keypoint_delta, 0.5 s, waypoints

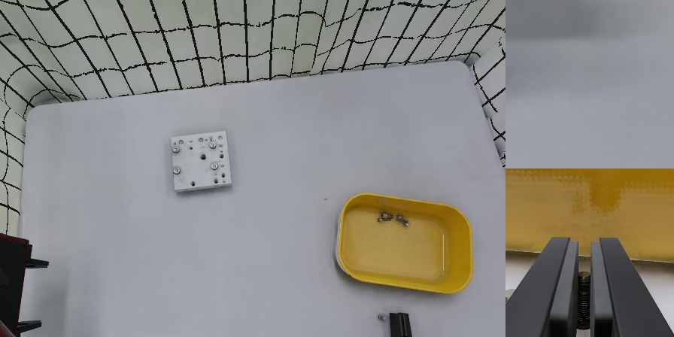R 290 695 -69, 0 1 100, 100 0 0, 4. L -322 589 -19, 0 100 0, -5 0 100, 78. Camera 720, 3 95 30, 100 -3 0

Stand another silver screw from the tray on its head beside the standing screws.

R500501500485500500515500500
